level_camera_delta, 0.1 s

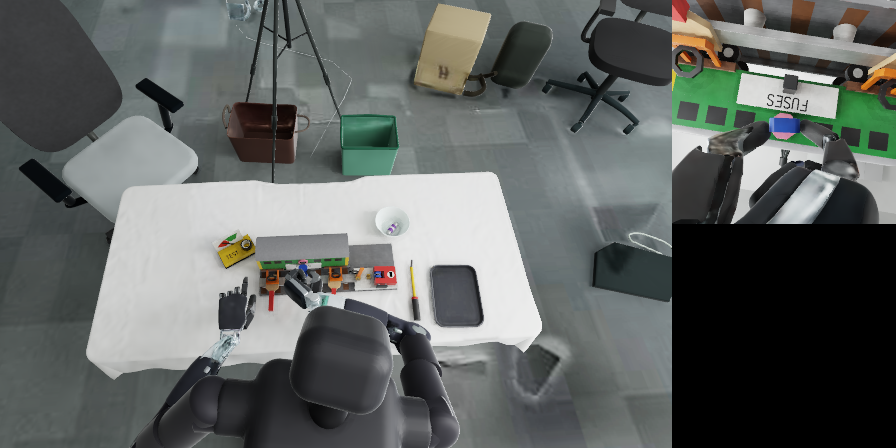R -81 1086 393, 1 46 89, -99 15 -7, 25, tips 17 17 127, 21 73 147, 6 39 86, -11 34 83, -29 33 81. L -234 1046 335, -3 55 83, -14 -83 54, 52, tips -36 -1 128, -36 79 145, -11 34 85, 6 36 82, 22 39 80. Camera 1197, 1 89 46, 100 -2 0

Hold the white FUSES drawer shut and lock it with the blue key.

R501502500500501503475t500499500 L493496495500498501508t500500500r500500500
